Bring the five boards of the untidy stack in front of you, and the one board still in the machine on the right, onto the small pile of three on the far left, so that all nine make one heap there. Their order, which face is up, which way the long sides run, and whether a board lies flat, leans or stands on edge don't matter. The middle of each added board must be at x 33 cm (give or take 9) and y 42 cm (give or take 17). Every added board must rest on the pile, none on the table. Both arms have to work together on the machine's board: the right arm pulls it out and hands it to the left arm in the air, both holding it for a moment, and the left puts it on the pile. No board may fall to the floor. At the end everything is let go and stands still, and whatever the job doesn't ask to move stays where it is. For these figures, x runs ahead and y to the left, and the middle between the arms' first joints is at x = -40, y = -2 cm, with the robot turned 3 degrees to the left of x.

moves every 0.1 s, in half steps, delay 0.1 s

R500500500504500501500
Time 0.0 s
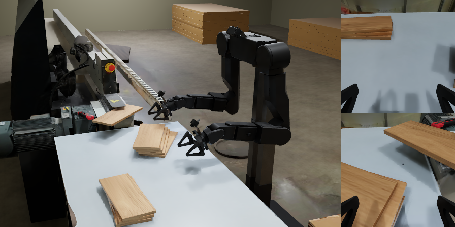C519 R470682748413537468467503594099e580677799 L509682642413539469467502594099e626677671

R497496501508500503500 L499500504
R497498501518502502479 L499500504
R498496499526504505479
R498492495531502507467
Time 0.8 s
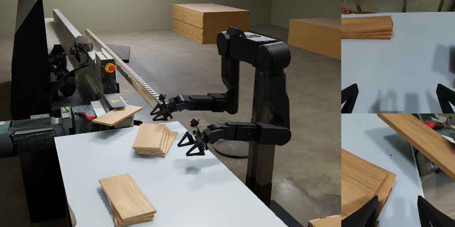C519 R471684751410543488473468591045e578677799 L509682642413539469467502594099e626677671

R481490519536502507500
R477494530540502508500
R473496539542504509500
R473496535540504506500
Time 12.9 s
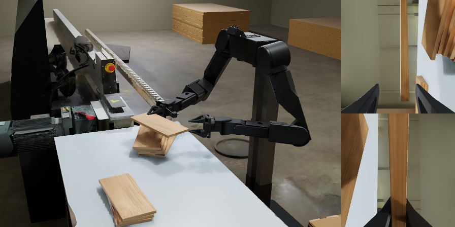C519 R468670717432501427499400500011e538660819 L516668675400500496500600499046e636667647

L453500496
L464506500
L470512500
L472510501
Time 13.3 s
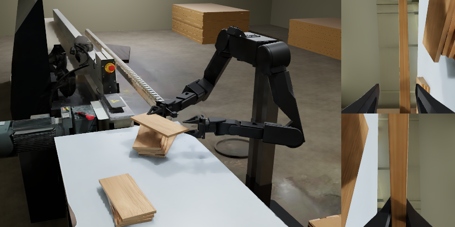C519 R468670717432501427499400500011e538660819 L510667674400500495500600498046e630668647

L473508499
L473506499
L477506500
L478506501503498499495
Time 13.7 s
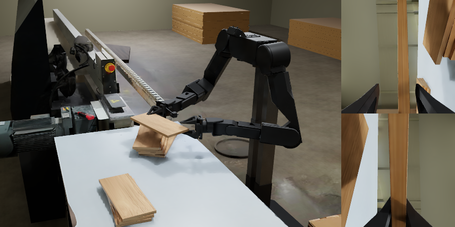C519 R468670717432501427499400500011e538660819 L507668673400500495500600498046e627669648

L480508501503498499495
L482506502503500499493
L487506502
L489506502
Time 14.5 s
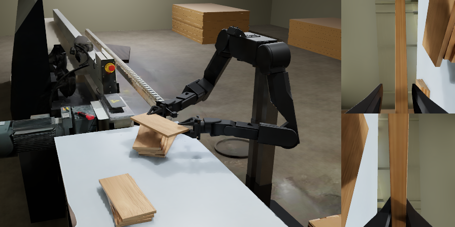C519 R468670717432501427499400500011e538660819 L505668673400500495500600499037e625670648

L498502499500498500464
L498500499500500500479
L499498502499500502490
L500498500499500502490
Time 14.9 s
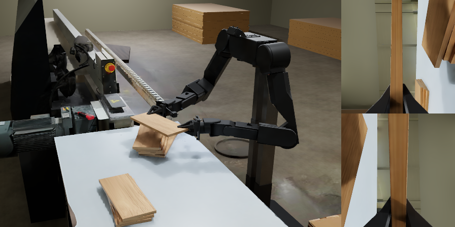C519 R468669717432500427499400500011e538660819 L504669673400501495501600500011e625670649

L500498500500500500490
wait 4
R502502501500500500532
R502502501500500500532
R502502501500500500526
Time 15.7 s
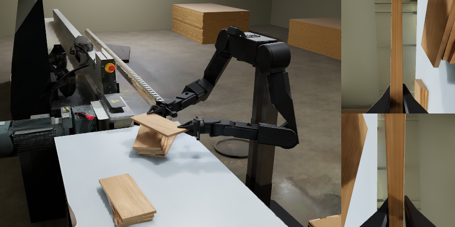C519 R468669717432500427499400500025e538660819 L504670673400502495502600499011e625670649

R499506502501502498507 L500492500
R499508502 L500492500
R499506502 L500494500
R502506501 L500494500
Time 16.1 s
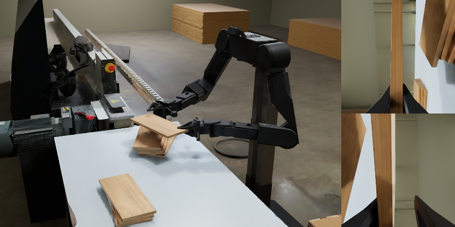C519 R468669716432500427500400501041e538660819 L504670673400502495502600499011e625670649

R502506501 L500496500
R502506501 L500496500
R508506507 L500496500
R512504513 L500496500
R528506529 L498498489500498500490
R541512547506500496500 L495500477500496500490
R540516555512500490509 L488506451500492500490
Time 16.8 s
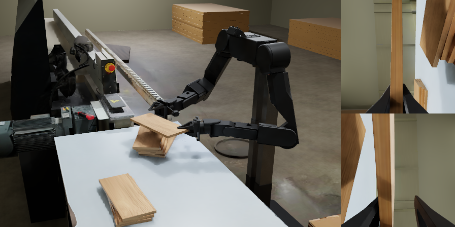C519 R471669719432500427499400500041e540659822 L504670673400502495502600500011e625670649

R532508552513500488509 L481510423500486500490
R521494535506500494506 L483516424496486499490
R516500527510500491507 L485520422497486497490
R511512523514500484507 L487524419498486495490
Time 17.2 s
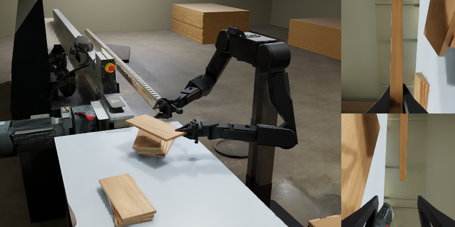C519 R476671727432511428492401492050e542655830 L501670664401500488500600501011e623670648

R507504528516500486500 L483522407497484497490
R501496522511500493500 L487514425496488499490
R500494517509500493507 L488516428497488497490
R499498521514502486506 L487520423499488496490
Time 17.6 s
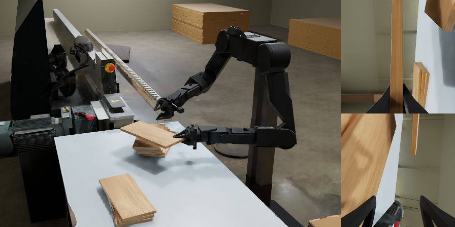C519 R478675731434526429481403482056e542652834 L499673653402501481501600501011e622669645

R496492524517502489500 L483520405497484497490
R490480516510500497500 L489512419494486498490
R493486514508500495507 L489514424497486497490
R495496519513500488507 L488518421499486497490
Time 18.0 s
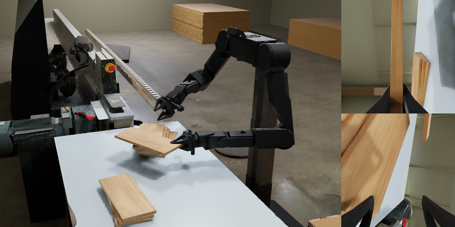C519 R478677734437539433471408473061e539648836 L496675641403502475501600501011e619668643

R491494524517500489505 L484520403499484497490
R488484517510502495500 L490514422499486497490
R493486514508502495507 L492514423498486495490
R498496518513500488506 L491516418498486495490
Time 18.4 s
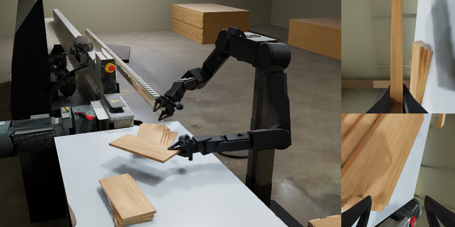C519 R479678738441552438462415464068e537646838 L493678630405502468502600502011e615667642

R491494524517500489500 L487516402497484497490
R485484518510502495500 L493510419498486499490
R490488516511502493507 L495514420499486497490
R495498519515500488507 L494518417499486496490
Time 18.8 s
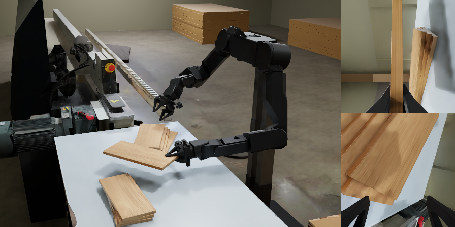C519 R479680741447564444454423456073e534643838 L491680618408502461502600502011e611666640

R491492520514500490505 L489516400499482496490
R485490518510502495500 L493510419499486497490
R487494519508502495505 L494510421499486497490
R491500520512504491505 L493518419499486497490
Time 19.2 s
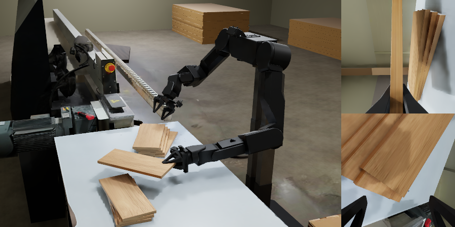C519 R481680743453572450449431449079e531642837 L488682606411503455503600502011e605665638

R486500522513504492500 L491518401501482498490
R485494512506502496500 L496514422501484496490
R487494506503502497500 L496518428501486496490
R494498506 L493520430501488496490
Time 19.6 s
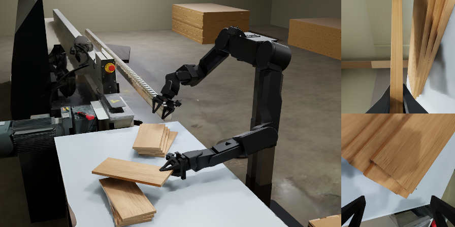C519 R480682747457579456445438444082e529641836 L486683594415503448503600501011e599662635

R490496505503502499500 L493518419501486496490
R490494503 L499516438501488496490
R489492500 L499522455503490497490
R491492501 L496524463503492499490
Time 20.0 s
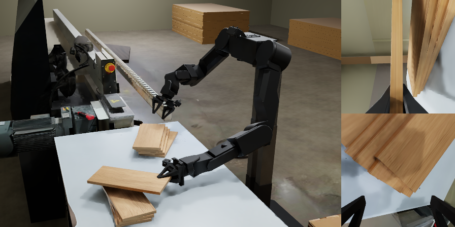C519 R480682748458580458443440443082e529640836 L484686583418504443504600501011e593659633

R494494500 L496522464503492499490
R492494499 L497518467503492499490
R494496500 L501514473501494498490
R496496501 L503518480
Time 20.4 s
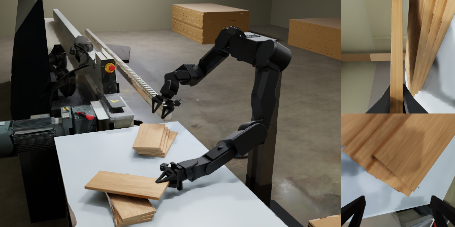C519 R479681748458580458443440443082e528640836 L483688579419504441504600502011e587658633

L500518487
L498522489
L497516490
L500514489
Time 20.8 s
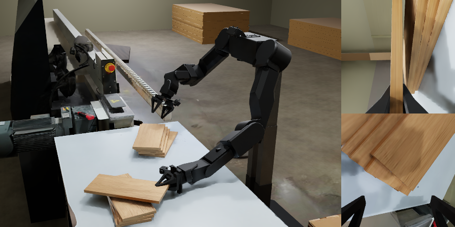C519 R479681748458580457443440444082e528640836 L482691577420504440504600502011e584656633

L502510490
L501510492
L500506494
L499502496
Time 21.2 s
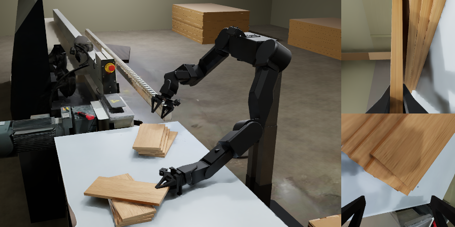C519 R479681748458580457443440444082e528640836 L482692577420504440504600502011e583656633

L499500496
L499500496
L499500496
L499500496
L501500496
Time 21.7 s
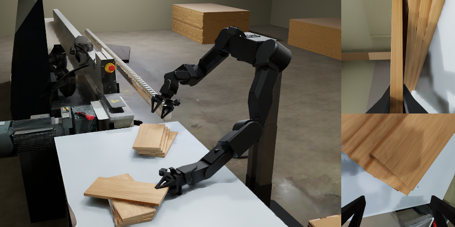C519 R479681748458580457443440444082e528640836 L482693576420504440504600502011e582656633

hold
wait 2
L501500498503500499518
L500500500500500500518
L500496500500500500516
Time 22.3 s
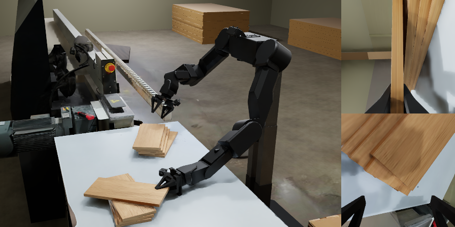C519 R479681748458580457443440444082e528640836 L482692576420505440504600502019e582656633

hold
hold
hold
L504504501
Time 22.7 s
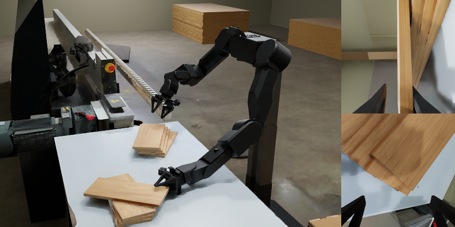C519 R479681748458580457443440444082e528640836 L481692576420505440504600503028e582656633

L504508501500500500521
L501504503500500500521
L505512498501500496512
L504510499
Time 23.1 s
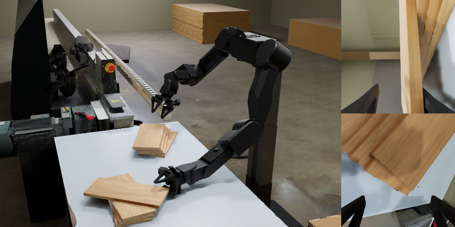C519 R479681748458580457443440444082e528640836 L481691576420504440503600502047e582656633

L503506499
L502504501
L508504503
L512502507
L524500521
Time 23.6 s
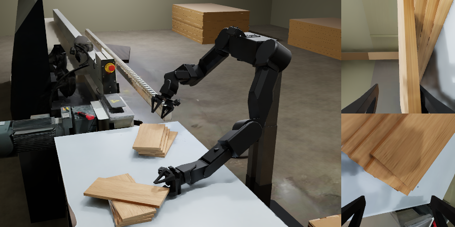C519 R479681748458580457443440444082e528640836 L481691577420505440504600503047e583656633

L539500527
L547492534497504501500
L546484538496506501500
L528476546496516501500
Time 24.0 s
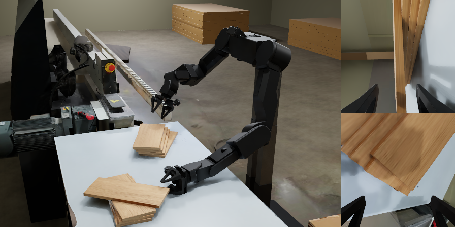C519 R479681748458580457443440444082e528640836 L489694583420507440506600504047e593661635

L511476551494524498500
L494476553494530494500
L483478558495536492500
L481480559495538492505
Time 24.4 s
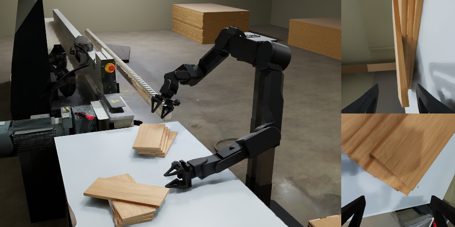C519 R479681748458580457443440444082e528640836 L490691593412509454510600501048e603661633

L483484558493538489505
L483488558494538487500
L483486558493538489500
L480482556495538492500
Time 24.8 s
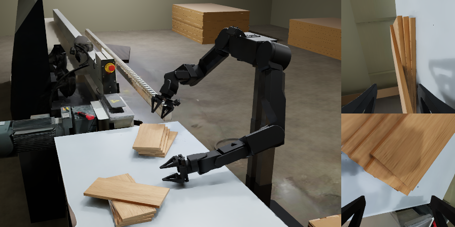C519 R479681748458580457443440444082e528640836 L487690605404516479518598495051e604658629

L478480556495538492500
L475474553493538491500
L475474553493538491500
L477478551493536491500
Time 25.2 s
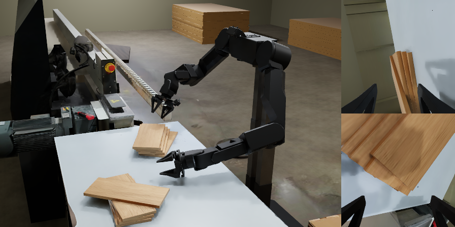C519 R479681748458580457443440444082e528640836 L483689617403524506523596487051e602654624

L478482554493536491500
L480484555493538489505
L479484552493538489505
L479484546493536489500
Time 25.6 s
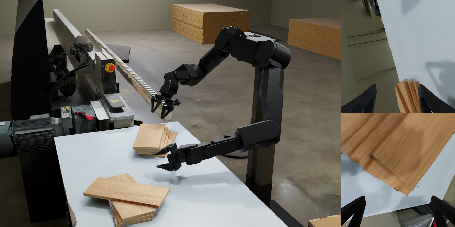C519 R479681748458580457443440444082e528640836 L479686630410531531525594479054e596649621

L480490544493534489500
L481500540492534487500
L480504544492534487500
L475500551494534487500
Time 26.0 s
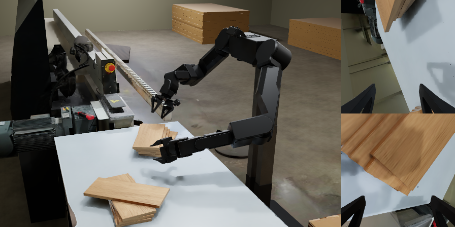C519 R479681748458580457443440444082e528640836 L476683639424539552525591468055e587644619

L475498559496534488500
L475500557496534488500
L477502551496534488500
L484504528497518490500
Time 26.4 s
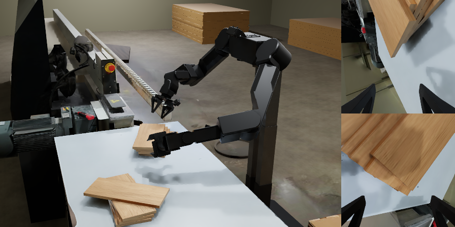C519 R479681748458580457443440444082e528640836 L473681651444545569522589460055e576639621

L484506526497516490505
L491506526495520490505
L483506530495518492500
L484496526497514497500
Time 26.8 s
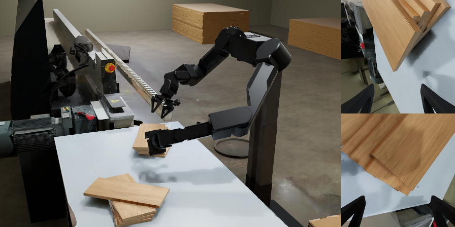C519 R479681748458580457443440444082e528640836 L471682656455549575522587455059e568636623

L490504516498510495500
L494508511498510493500
L491506512498508495500
L489502517497508497500
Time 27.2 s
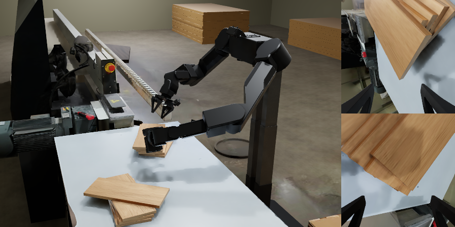C519 R479681748458580457443440444082e528640836 L469681661465550579519586453059e561634626

L492502516498510495500
L493504512498510495500
L491502512497508497500
L494504506
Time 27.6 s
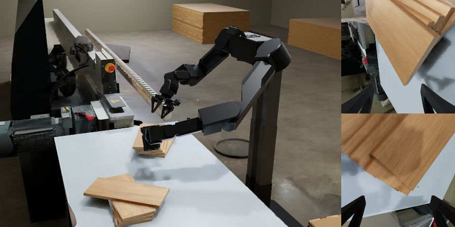C519 R479681748458580457443440444082e528640836 L468680664471551581517586451059e557632628

L497506503
L498506499
L498506499
L500506500
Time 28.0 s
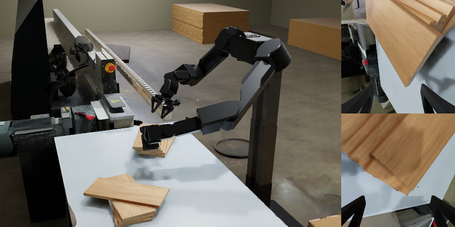C519 R479681748458580457443440444082e528640836 L468680664472552581516586451059e556632629

L499504502
L497500503
hold
hold
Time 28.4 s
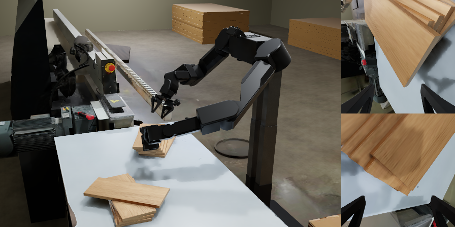C519 R479681748458580457443440444082e528640836 L467681664472552581517585450059e556632629

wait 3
L502506501
L502512501
R500506500 L501526503
R500512500 L502540505503498499500
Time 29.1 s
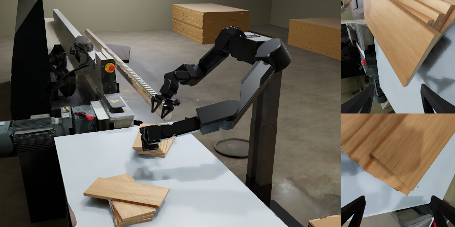C519 R479681748458580457443440444082e528640836 L467681664472553580516585450059e555631630

R502530501 L503550510
R503544503 L505552508505498498500
R511560504 L509552512
R518570502502500494500 L511550517504498495500
